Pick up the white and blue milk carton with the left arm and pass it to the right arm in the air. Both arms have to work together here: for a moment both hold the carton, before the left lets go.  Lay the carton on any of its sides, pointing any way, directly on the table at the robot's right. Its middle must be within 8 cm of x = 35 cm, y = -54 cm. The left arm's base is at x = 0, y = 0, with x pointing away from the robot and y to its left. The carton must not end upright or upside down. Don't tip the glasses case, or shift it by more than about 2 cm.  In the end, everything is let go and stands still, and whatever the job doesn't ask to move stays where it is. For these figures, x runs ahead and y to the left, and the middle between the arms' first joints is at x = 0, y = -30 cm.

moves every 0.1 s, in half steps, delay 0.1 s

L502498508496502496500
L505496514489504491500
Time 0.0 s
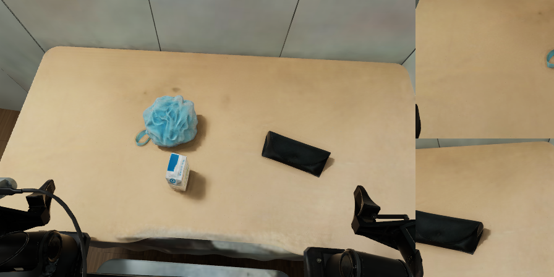C566 R579612274512554583599499487100 L416617276498561580600499504100

L522492539475506482500
L536484560464508474500
L565486584456512473500
L556488563473504484500
L572496570471504490500
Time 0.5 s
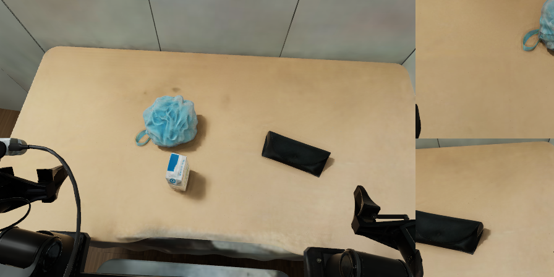C566 R579612274512554583599499487100 L424617286513579560599485498100

L604510564470504496495
L630520566468504502495
L643534547476504505493
L646544529481504509495
L647554507487506511493
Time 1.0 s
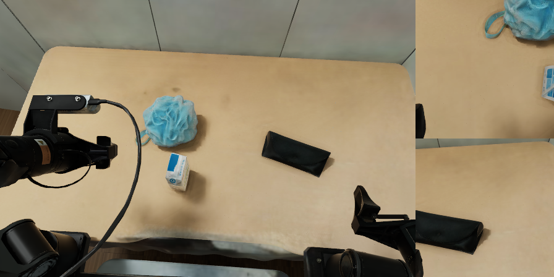C566 R579612274512554583599499487100 L448622295512591540599489496091

L646560491491506511495
L635564476495506510495
L626564464497506510500
L594550466500504508500
L567536474502504506500
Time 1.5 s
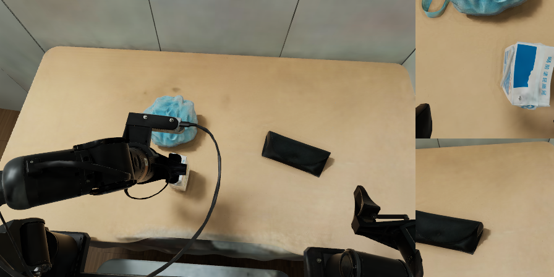C566 R579612274512554583599499487100 L473637290503594533600500491084

L537518488
L522506497
L512500501
L510498503
L510498503
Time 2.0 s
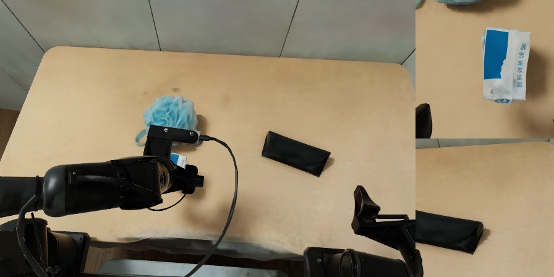C566 R579612274512554583599499487100 L476639288502594534599502490084

L510498501
L508500502
L504500502
hold
hold
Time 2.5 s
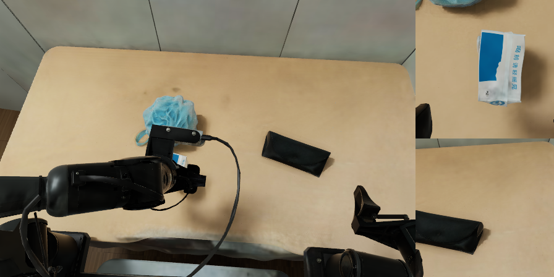C566 R579612274512554583599499487100 L478639289503594535599501490084

hold
L504506504
L506514508500502500500
L511532517500508500500
L512550525500512500500
L508566530498510500500
L500574528498508502500
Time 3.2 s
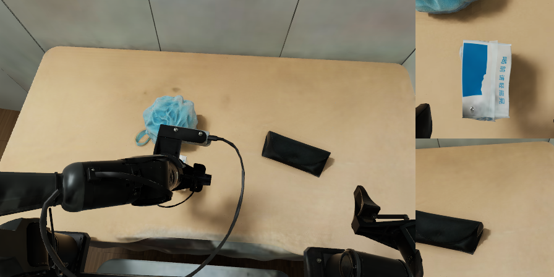C566 R579612274512554583599499487100 L481645292506594534599499485084

L497566522
L495554518
L493540512
L491530509
L488520505
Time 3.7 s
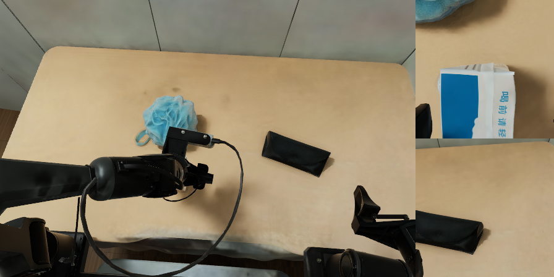C566 R579612274512554583599499487100 L482655296507594534598500482084

L488514503
L488510501498498502460
L486508499498498502460
L486508499498498502460
L488508499498498504460
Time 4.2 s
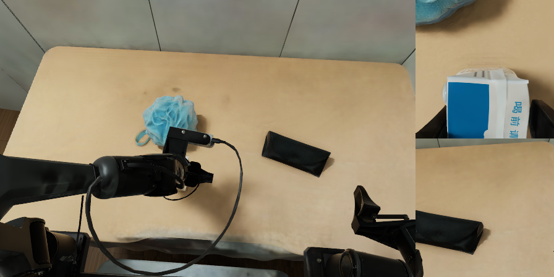C566 R579612274512554583599499487100 L481656296506594534598500483039

L492504498500498502462
L492504498500500502462
L494504498500500502463
L494504498
L494504498
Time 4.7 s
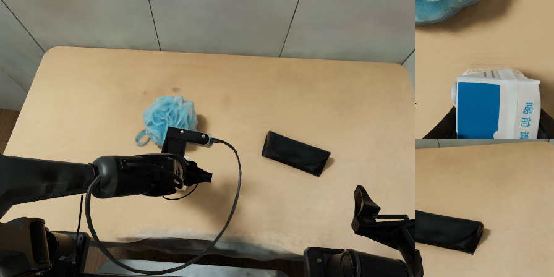C566 R579612274512554583599499487100 L481656297506594534599500483038

L494504498
L494504498
L496502498
L496502498
L496502498
L496502500
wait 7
R490498505496492500500 L498490498
R483494511494486498500 L498478498
R462486526486468495500 L500444500495502490490
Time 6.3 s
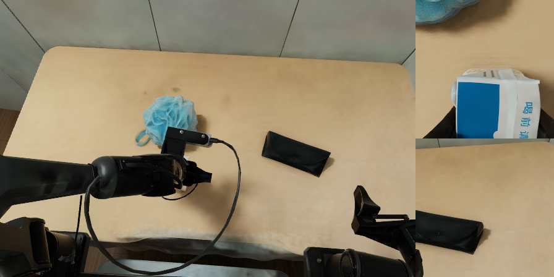C566 R578612275510554583599499488100 L481656297506594534598500482038

R440482540480450493500 L502412504493502480490
R423476551478436493500 L515382517492502460490
R415472557480430495500 L530366530493504446490
R410468564484426497500 L543364553492506436490
R408468570486426501500 L554366569494508432490
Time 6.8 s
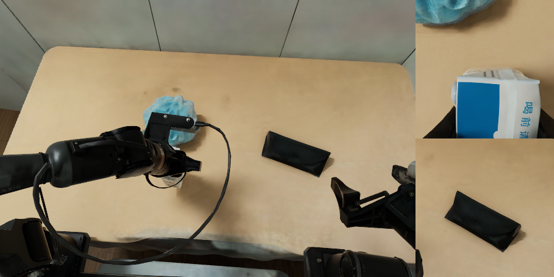C566 R565608283483566573597498525100 L478644298519595525598485484038

R404468576492426502500 L561376586496508430490
R403470582496426506500 L564380598498508430490
R397478588501426510500 L563386610500506430490
R394482597503426514500 L561398612500506432490
R388490607509428519500 L555406605500506436490
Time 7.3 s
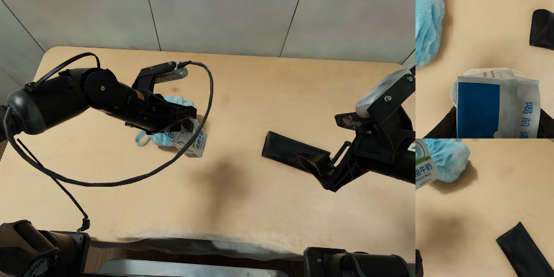C566 R542603301444569546567505574100 L487628316559579513580442487038

R387498613513432523500 L550408599500506440490
R391514611518442525500 L541416576503504452490
R394524609518450525500 L534424556506502464490
R419522583517464519500 L524436533507502476490
R442520560513476515500 L521444517509504483490
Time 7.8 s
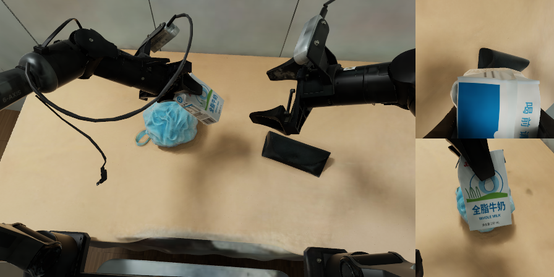C566 R522606322421557524534507594100 L491623330576564510565424491038

R468510532509486509500 L517448511509502485490
R485504515504492506500 L517448511509502487490
R492500504 L515448511509500487490
R494500500 L515448511509500487490
R494500500 L513456509507500490490
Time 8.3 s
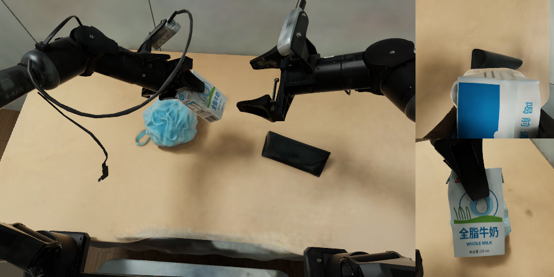C566 R517608328418552522528504596100 L493621330578561510562422490038

R494500500 L508468505506500494490
R494500498 L502480502
R496500496 L500488500
L500494500
hold
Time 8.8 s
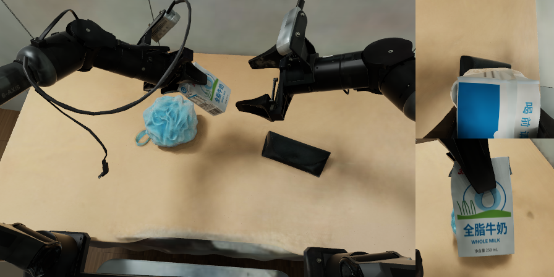C566 R516608328417551521527504596100 L494616332580558511559421487038

hold
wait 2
R494506500
R488512501
R470528504
R456544509
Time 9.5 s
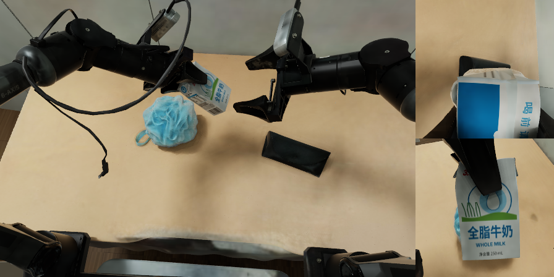C566 R514609327416551519525504597100 L494616332580558511559420488038

R445554515500506498500
R441554520500506498500
R449546519500506498500
R459536519
R473524516
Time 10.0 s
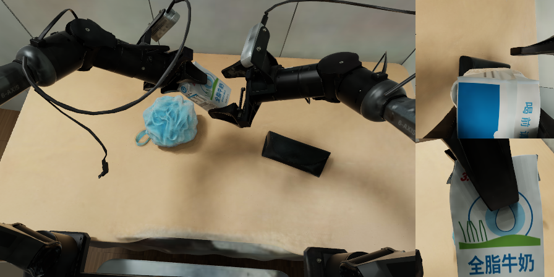C566 R501619329416551519526505597100 L494616332580558511559420488038

R481516513
R491508513
R497504510
R501500510502502498493
R500500508502502498493
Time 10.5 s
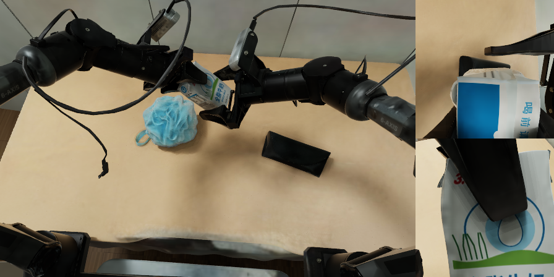C566 R498621331416551520526506596097 L494616332580558511559420488038

R502500506
R504502504
R504502504
R502502502
R502500502500502500460
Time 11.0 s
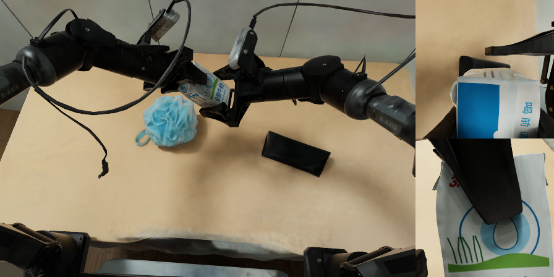C566 R498621331417551521527505596093 L494616332580558511559420488038

R502500500500502500460
R500500500500500500460
R500500500500500500460
R500500500500500500460
R500500500500500500460
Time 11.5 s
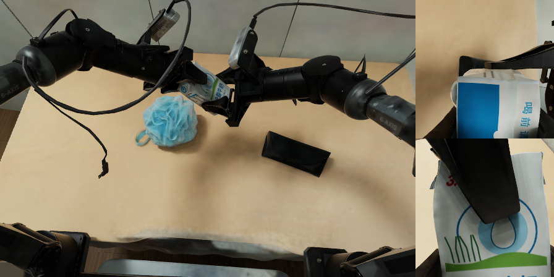C566 R499621332417552521527504596065 L494616332580558511559420488038

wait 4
L500500500500500500537
L500500500500500500537
L500502500500500500530
R498492500 L498512498498502500510
R498488500 L498516496
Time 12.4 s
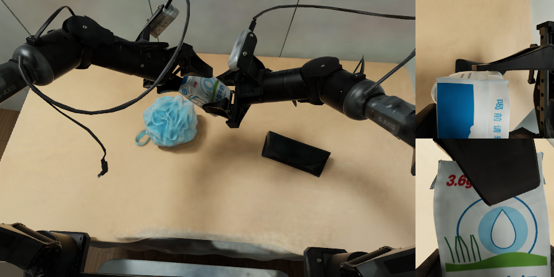C566 R499623331418553521527505596065 L494614332581557513558420486073

R498490500 L498516496
R498490500 L500516494
R514490501 L492510495
R530492504 L486502495
R569496510496512500490 L465484492
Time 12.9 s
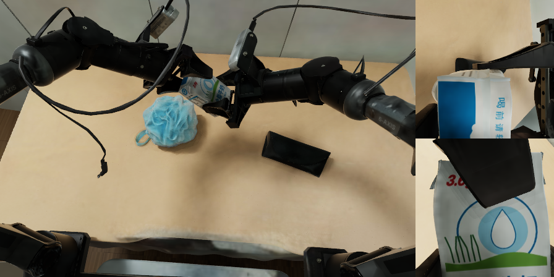C566 R500622332417553520527506596065 L494614332581557512558420486073

R603500514492524495490 L449470491
R611504515485540491490 L437458488
R603508514479552487490 L435454486
R597510514475558486490 L449464487
R595512516475562486490 L463472490
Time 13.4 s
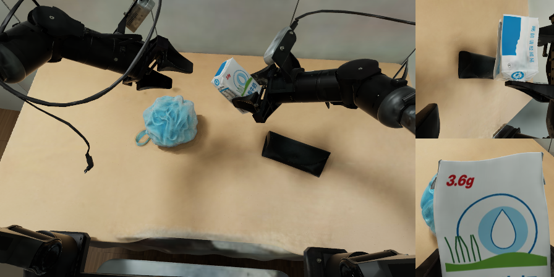C566 R520623334428560535552513584065 L482608330582557511558419488073

R597514518477562485490 L480480497
R601516520477564483490 L490486499
R601514520477564483490 L496488500
R604512522479566483490 L498490500
R604510524481566483490 L498490500
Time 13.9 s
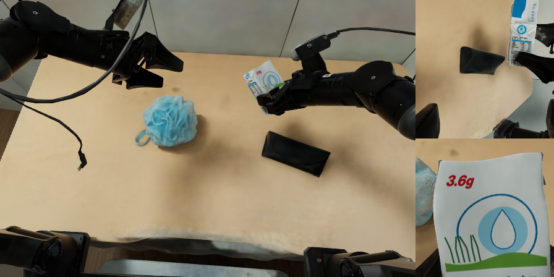C566 R538628335452576545583522552065 L480606330582557510558419488073

R606506528483566481490 L498490500
R602510530485564481490 L498492500
R598518528485564481490 L500494500
R586542525483562481490
R577558521481562481490
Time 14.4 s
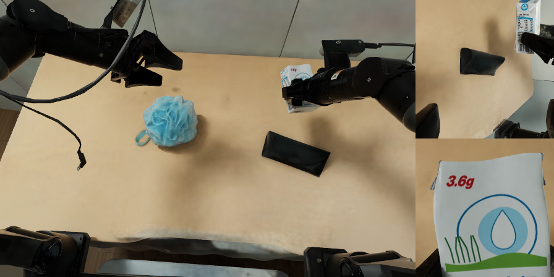C566 R556632337480587546598516511065 L480605330581557511558420487073

R559578518481560481490
R541590516481558483490
R523612515489542487490
R513628513495524490490
R505620514502508494490
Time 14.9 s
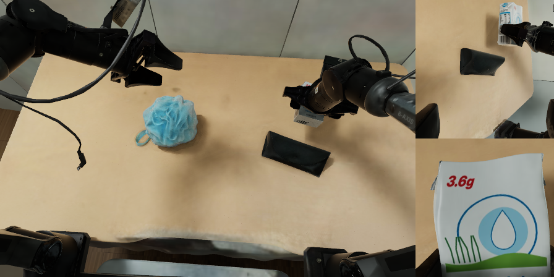C566 R567651337508594533595503468065 L480605330581557511558420487073

R499608514506498498490
R497578512508494500490
R495556512506492500490
R495534510506494500490
R496522508504494500490
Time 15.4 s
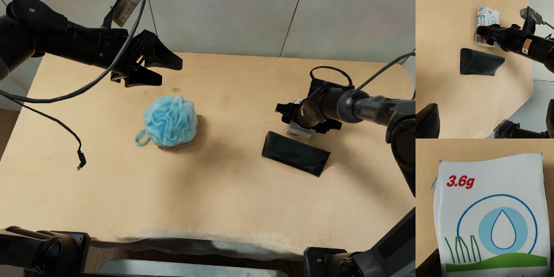C566 R568670338511594533594502465065 L480605330581557511558420487073

R496512504504494500490
R496510502502492500490
R494512502502492500490
R494512502502492500490
R494512502502492500490
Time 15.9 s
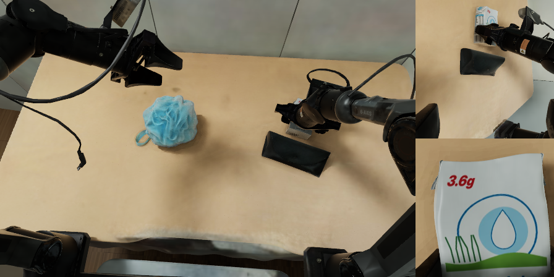C566 R568670338511593534594501465065 L480605330581557511558420487073

R496510502500494500490
R496510502
R496508500
R496508500
R496506500
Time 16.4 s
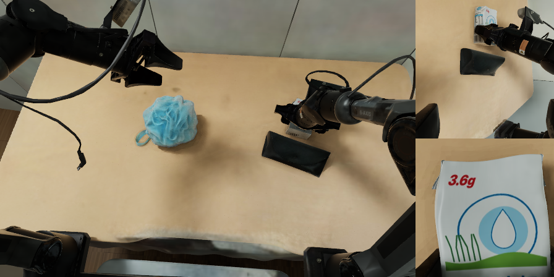C566 R568671339511593534594501467065 L480605330581557511558420487073

R496506500
R496506500
R496506500
R496506500
R496506500
R498506500
R496506500
R496506500
R498506500
R496500500500500502525
R496494500500500502525
R498494500500500502519
R506492494
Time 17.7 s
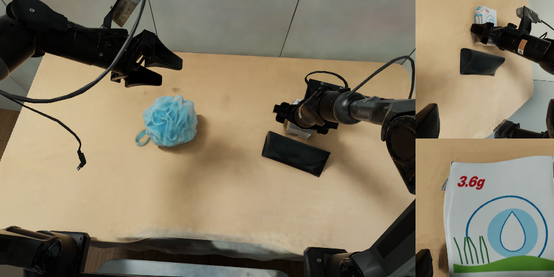C566 R566671340508593536595504468088 L480605330581557511558420487073

R507482488
R505472484
R502442472496504496500
R499416458496504496500
R499402448494504494500
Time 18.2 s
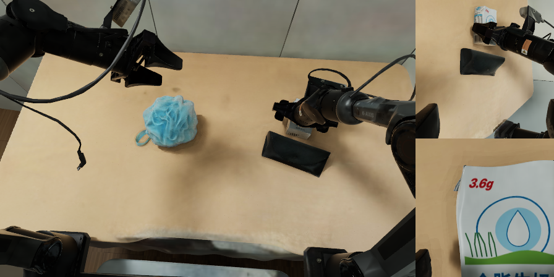C566 R565665339507592538595505469088 L480605330581557511558420487073

R497400444494504496500
R501422450494502496500
R501442458494502496500
R504468470494502496500
R507482476492502496500
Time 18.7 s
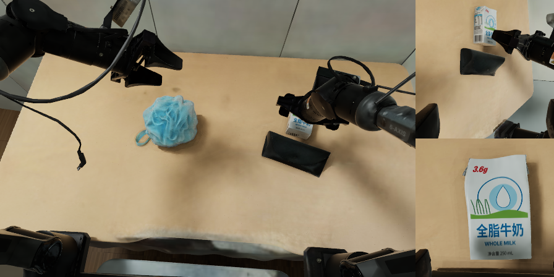C566 R563651333509592537595504468088 L480605330581557511558420487073

R507486480494502498500
R507486482
R507486486
R507488486
R505490488
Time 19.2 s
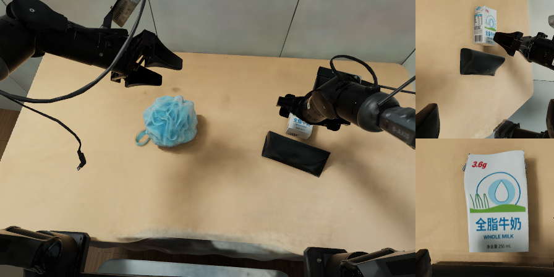C566 R563651332509593536595504468088 L480605330581557511558420487073

R504494492
R502496496
hold
hold
hold
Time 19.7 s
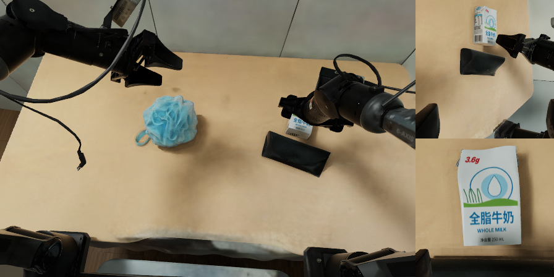C566 R564650331510593535594503467088 L480605330581557511558420487073

hold
hold
hold
hold
hold
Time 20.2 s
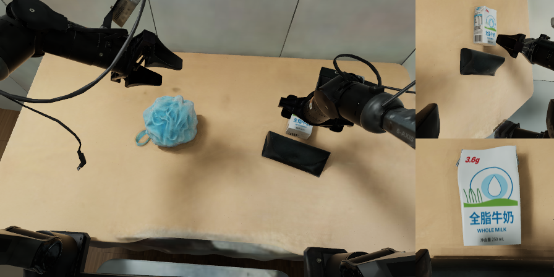C566 R564650331510593535594503467088 L480605330581557511558420487073

hold
hold
hold
hold
hold
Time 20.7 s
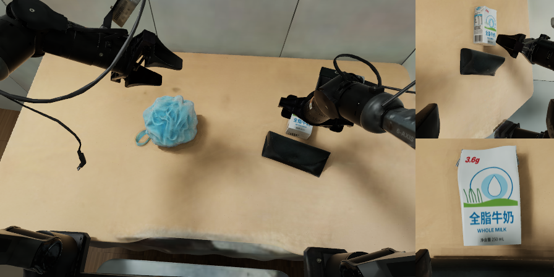C566 R564650331509593535594503467088 L480605330581557511558420487073

done
